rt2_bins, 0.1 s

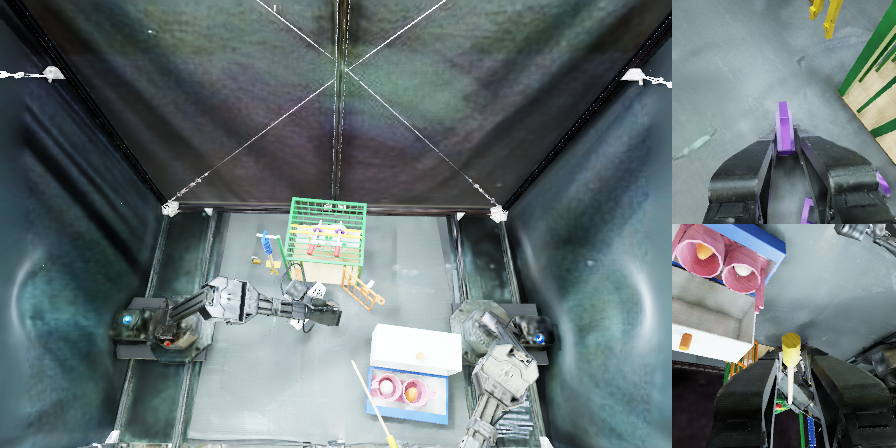R -293 -137 288, 37 19 -91, -45 89 0, 13. L 96 137 26, 41 65 -64, 84 -54 0, 11. Camera -216 10 1234, 44 -1 -90, 1 -100 2

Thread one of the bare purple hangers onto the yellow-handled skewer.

0 128 128 128 128 128 128 255 124 124 137 126 122 115 255
